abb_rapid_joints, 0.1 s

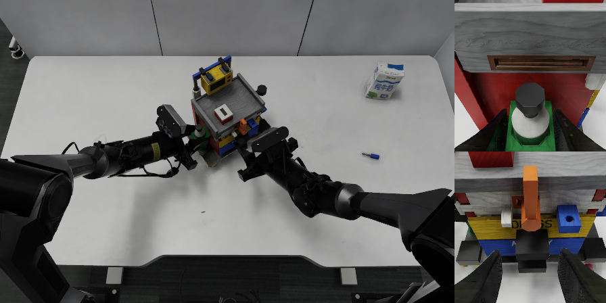R joints 42 101 -41 14 -27 -12, 346 -30 117, 71 50 -50, 58 -82 -1, 44. L joints -14 108 -44 59 -41 -24, 379 87 96, 50 -71 -50, -82 -58 0, 32. Camera -14 16 840, 43 1 -90, 2 -100 0
T_ROB_R: MoveAbsJ [42.3,100.5,-40.5,14.2,-27.2,-11.7], vmax, fine, tool0;
T_ROB_R: g_MoveTo 44.2;
T_ROB_L: MoveAbsJ [-13.9,107.9,-44.3,59.4,-41.4,-24.5], vmax, fine, tool0;
T_ROB_L: g_MoveTo 31.9;

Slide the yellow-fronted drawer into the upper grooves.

T_ROB_R: MoveAbsJ [42.1,100.7,-40.8,14.5,-26.7,-12.0], vmax, fine, tool0;
T_ROB_R: g_MoveTo 45.2;
T_ROB_L: g_MoveTo 0.0;
